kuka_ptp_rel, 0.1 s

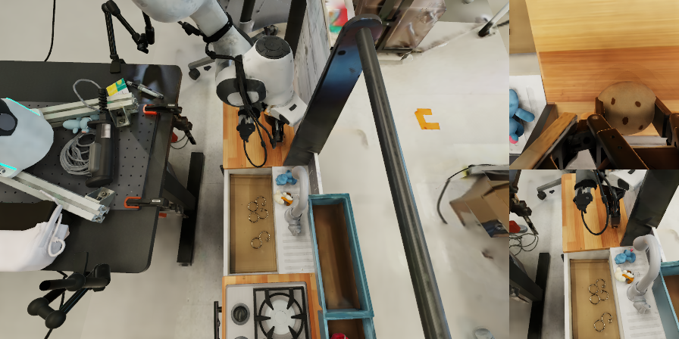R joints 26 62 -12 -96 12 163 6, 639 152 145, 13 -7 -99, -7 99 -8, 48. Camera 592 -215 849, -3 33 -94, 100 8 0

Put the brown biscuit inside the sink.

PTP_REL {A1 0.06, A2 -0.13, A3 -0.01, A4 -0.24, A5 0.01, A6 0.33, A7 0.11}
GRIP(7.4)
